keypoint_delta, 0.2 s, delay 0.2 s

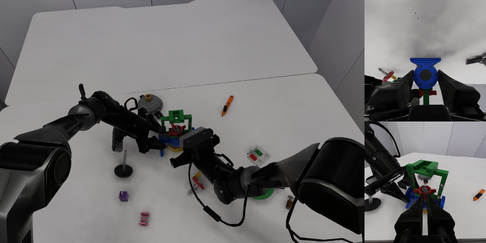R 0 605 402, -50 31 81, 85 0 52, 4. L -66 643 422, 64 76 8, -12 0 99, 52. Camera 688, 0 80 60, 100 0 0

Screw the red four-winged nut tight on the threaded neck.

R509493505490500492481500490 L500500500505500462495500543
